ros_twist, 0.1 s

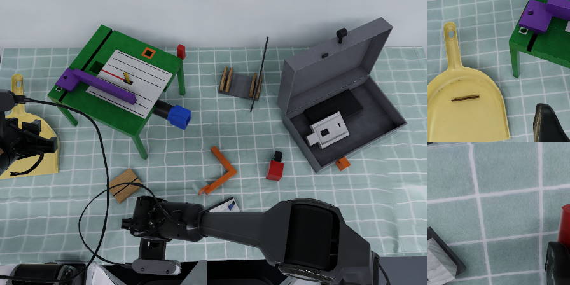R 105 97 55, 6 4 -100, 7 100 5, 16. L 251 309 298, 69 8 -72, -3 -99 -14, 31. Camera 0 2 847, 37 -3 -93, -1 -100 3

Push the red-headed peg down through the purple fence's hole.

right_twist: {linear: {x: 0.212, y: -0.070, z: 0.109}, angular: {x: 0.49, y: -0.69, z: -0.36}}
right_gripper: {position: 0.000}
left_twist: {linear: {x: 0.000, y: 0.000, z: 0.000}, angular: {x: 0.00, y: 0.00, z: 0.00}}
left_gripper: {position: 0.030}
